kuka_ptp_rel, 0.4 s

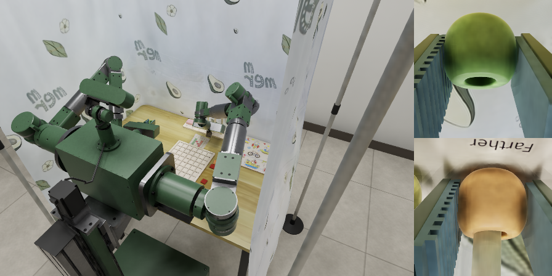R joints 9 104 -40 -66 63 48 -83, 655 -35 31, 70 8 -71, -12 99 -1, 26. L joints -23 97 52 -140 -44 108 9, 453 229 124, 91 25 -34, -26 97 1, 26. Camera -395 -529 997, 66 34 -67, 46 -89 0

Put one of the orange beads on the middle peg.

R: PTP_REL {A1 0.07, A2 0.04, A3 -0.05, A4 -0.15, A5 -0.41, A6 0.00, A7 0.45}
R: GRIP(41.3)
L: GRIP(14.2)
